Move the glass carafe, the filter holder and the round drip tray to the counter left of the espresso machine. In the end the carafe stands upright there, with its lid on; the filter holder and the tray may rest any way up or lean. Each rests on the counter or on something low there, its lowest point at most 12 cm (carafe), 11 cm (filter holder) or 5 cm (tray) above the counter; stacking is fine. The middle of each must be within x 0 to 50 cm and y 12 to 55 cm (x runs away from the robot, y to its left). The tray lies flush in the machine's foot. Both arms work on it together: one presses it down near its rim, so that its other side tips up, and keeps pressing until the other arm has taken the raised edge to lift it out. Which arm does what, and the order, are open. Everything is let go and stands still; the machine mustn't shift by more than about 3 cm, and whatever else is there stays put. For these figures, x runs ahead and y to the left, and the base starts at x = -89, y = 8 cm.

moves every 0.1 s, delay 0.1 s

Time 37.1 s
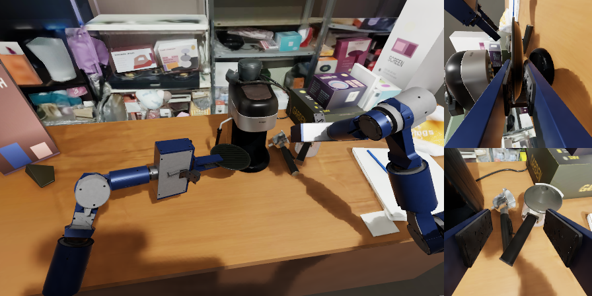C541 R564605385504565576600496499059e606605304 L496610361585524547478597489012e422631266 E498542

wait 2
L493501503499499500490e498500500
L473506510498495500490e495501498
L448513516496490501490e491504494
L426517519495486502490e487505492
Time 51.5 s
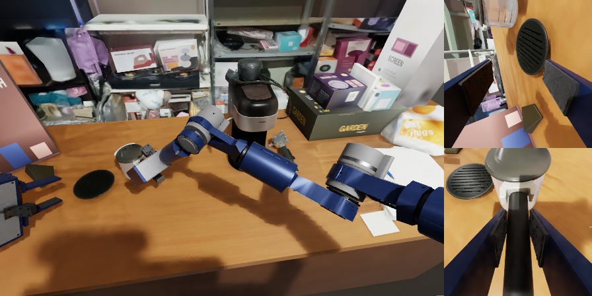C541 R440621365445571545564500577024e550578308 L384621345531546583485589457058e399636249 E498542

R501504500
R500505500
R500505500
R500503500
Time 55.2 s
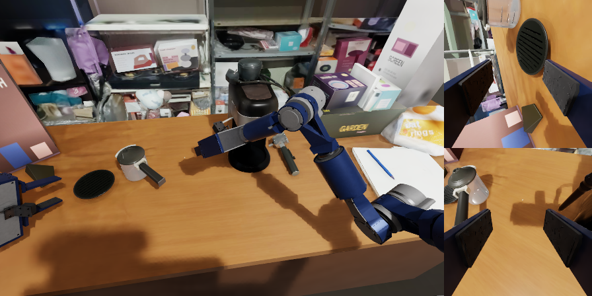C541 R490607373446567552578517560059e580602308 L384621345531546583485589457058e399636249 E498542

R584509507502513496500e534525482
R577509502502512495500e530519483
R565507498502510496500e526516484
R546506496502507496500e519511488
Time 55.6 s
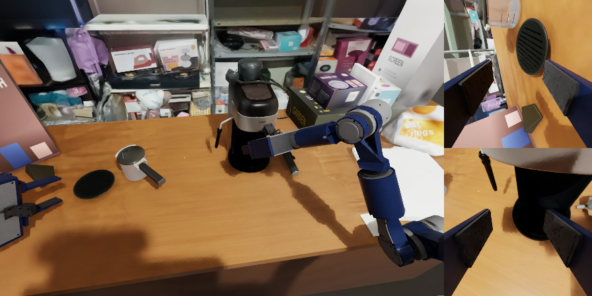C541 R524610376460567563589511545059e593612301 L384621345531546583485589457058e399636249 E498542

R526503497501504497500e510506493
R510501499e504502497
hold
hold
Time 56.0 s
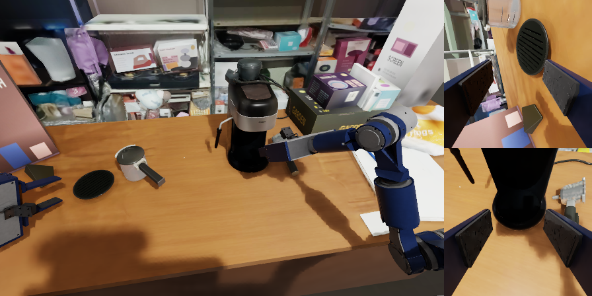C541 R535611375466567566591507540059e598615298 L384621345531546583485589457058e399636249 E498542

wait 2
R524513518500507499500e504505494
R573542547499518494500e511514483
R587550546498520492500e512515481
R546527519498510495500e506507490
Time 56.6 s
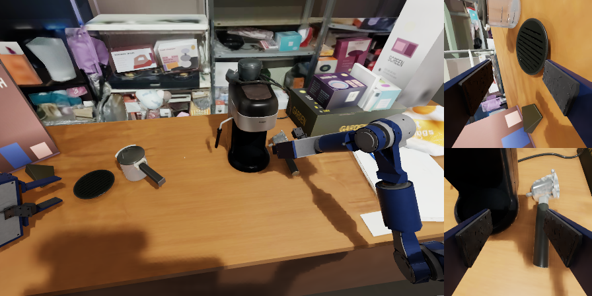C541 R553621387480569570597503525059e600618294 L384621345531546583485589457058e399636249 E498542

R509506503
hold
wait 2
R498503505
R497506508500501500500
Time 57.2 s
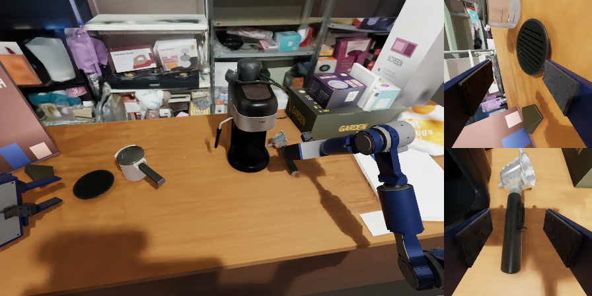C541 R560626390486570570598500520059e601619292 L384621345531546583485589457058e399636249 E498542

R498506507
R497506507
R497506507500501500500
R498505506
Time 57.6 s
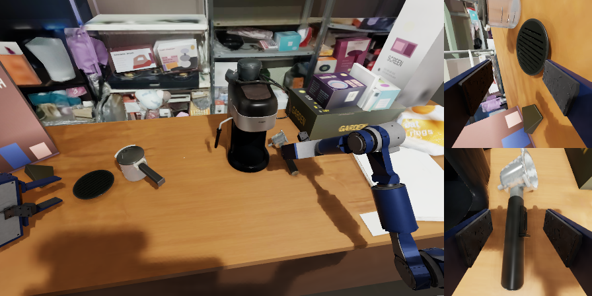C541 R559629393486570570598500519059e600620292 L384621345531546583485589457058e399636249 E498542

R498504505500501500500
R498504505
R498504505500501500500
R499503504
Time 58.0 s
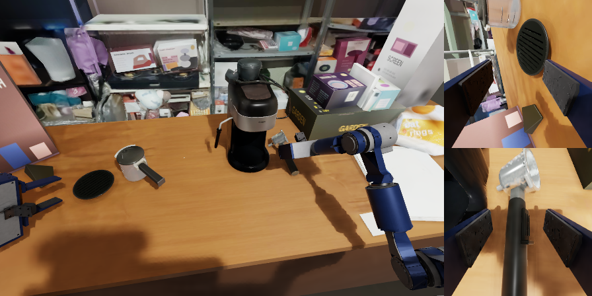C541 R558631395487570570598500518059e598620293 L384621345531546583485589457058e399636249 E498542

R499503504
R499503504
R498502503500501500500
R499502502
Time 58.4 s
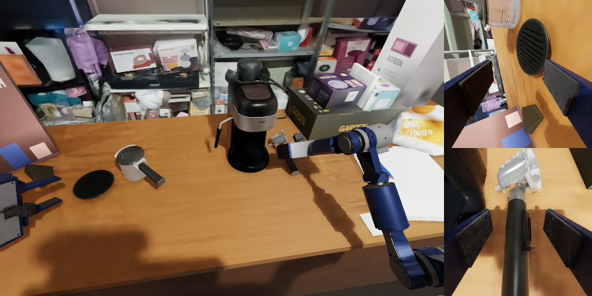C541 R557632397488570570598500517059e597620293 L384621345531546583485589457058e399636249 E498542

R499502502
R499502503
R499502503
R499502503500501500500
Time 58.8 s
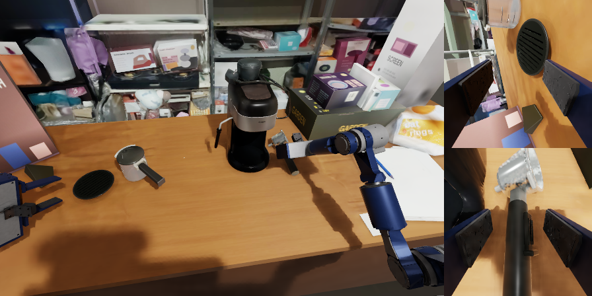C541 R557633398488570570599500517059e596619293 L384621345531546583485589457058e399636249 E498542

R499503504
R498503504
R499502503
R499501502
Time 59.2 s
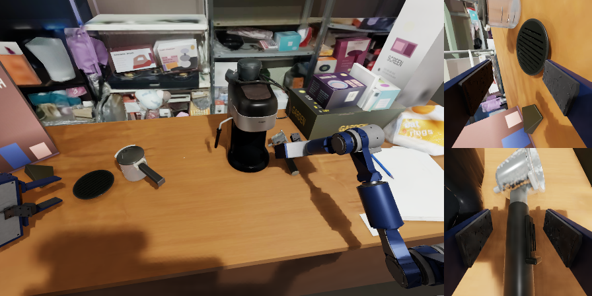C541 R556634400489570570599500516059e595619293 L384621345531546583485589457058e399636249 E498542

hold
hold
hold
hold
R500500500500501500460
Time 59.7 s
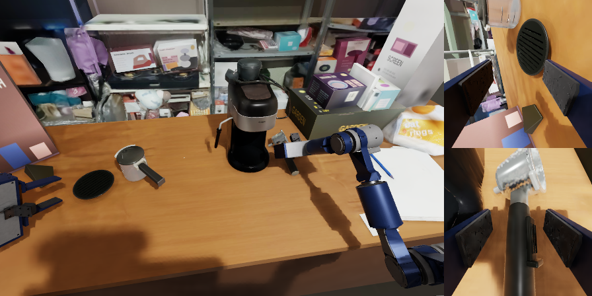C541 R556635400489570570599500516059e595619293 L384621345531546583485589457058e399636249 E498542

R500500500500501500460
R500500500500500500476
R500500500500500500485
R500500500500500500486
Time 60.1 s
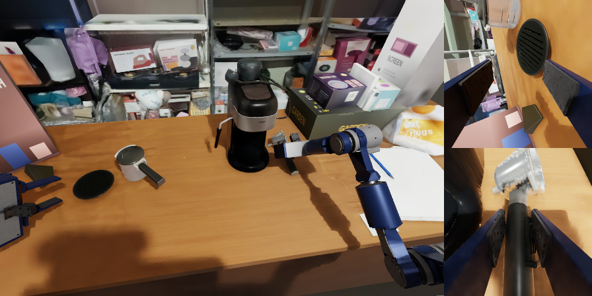C541 R556635400489570570599500515028e595619294 L384621345531546583485589457058e399636249 E498542

R500500500500500500486
R500494500
R500488500
R500486498
R500486497
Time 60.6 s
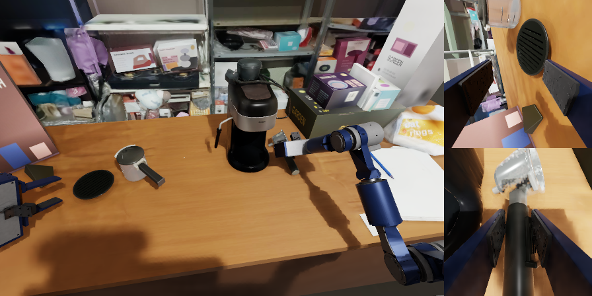C541 R557633399490571570599499515028e595618294 L384621345531546583485589457058e399636249 E498542

R501489497
R501489496
R501488495
R501487494
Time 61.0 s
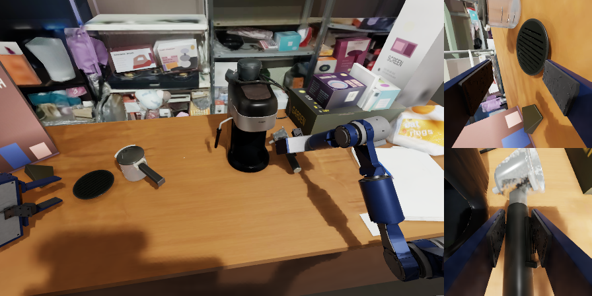C541 R556627397489571570599500516028e595617296 L384621345531546583485589457058e399636249 E498542

R501491496
R500496499
hold
hold
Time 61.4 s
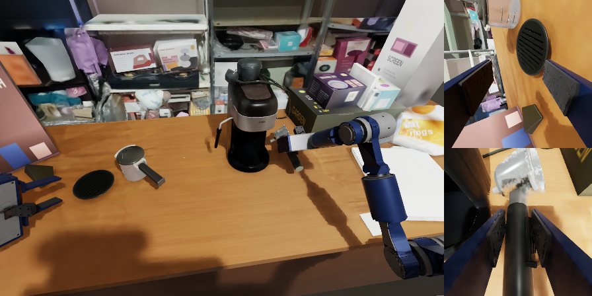C541 R557625396489571570599500515028e595617296 L384621345531546583485589457058e399636249 E498542

hold
R500499498e501500499
R500500491498497501490e503502497
R500501481496492502490e507504495
R499501471495489501490e511505493
R498499462495485500490e514505491
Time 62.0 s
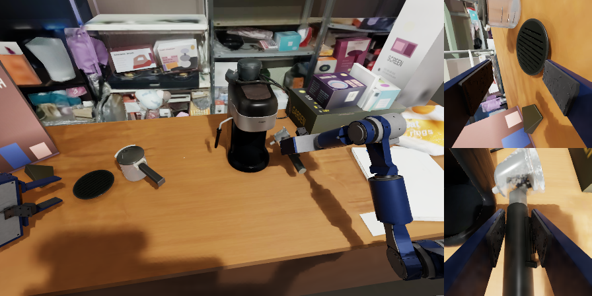C541 R556625389481574565597502525028e598618295 L384621345531546583485589457058e399636249 E498542

R498497455496481500490e516506490
R500497450496480499490e517507488
R501496445497478497490e517505489
R502497441499475495490e518505487
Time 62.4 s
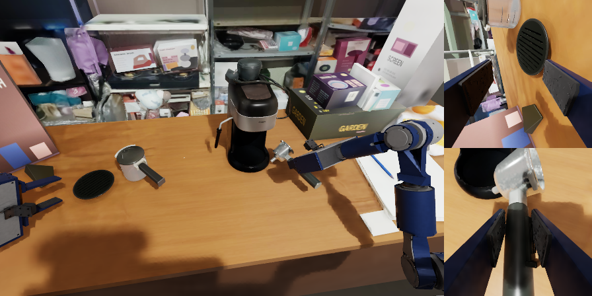C541 R556623367464578552584503554028e605620290 L384621345531546583485589457058e399636249 E498542

R503499441500475493490e518504488
R505500443501476492490e516503489
R508502448501478492490e514503489
R508504458501482493490e512502491
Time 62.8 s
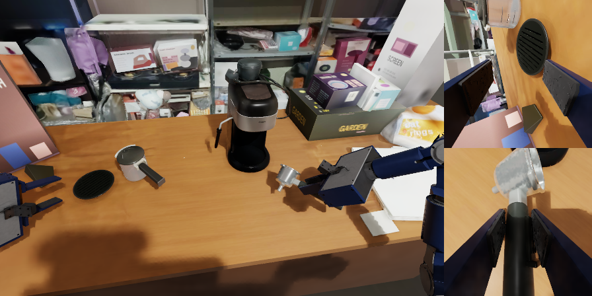C541 R558623343457582538559494580028e611622286 L384621345531546583485589457058e399636249 E498542

R507503468501486494490e509501493
R504502481501492496490e505500497
R502501493500497498490e502500499
hold
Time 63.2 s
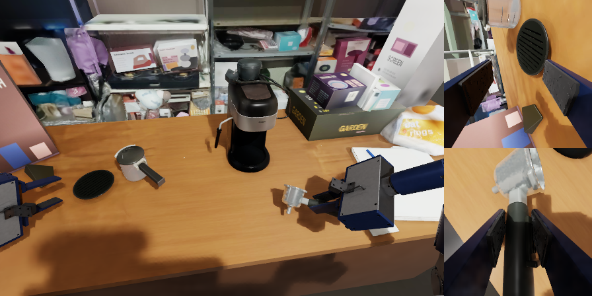C541 R560624334457584534548489587028e614622284 L384621345531546583485589457058e399636249 E498542

hold
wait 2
R497499503500500502490e499500500
R487496509499502505490e494499503
R475493518497504508490e488498509
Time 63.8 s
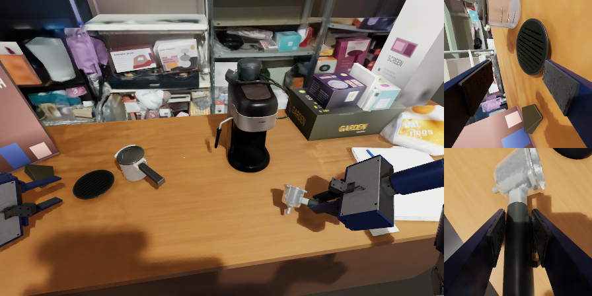C541 R559624335456583534548490587028e613622284 L384621345531546583485589457058e399636249 E498542

R463491526496505511490e482496513
R453489532495506513490e478495515
R443489536494507514490e474492519
R437493536493507512490e471490520
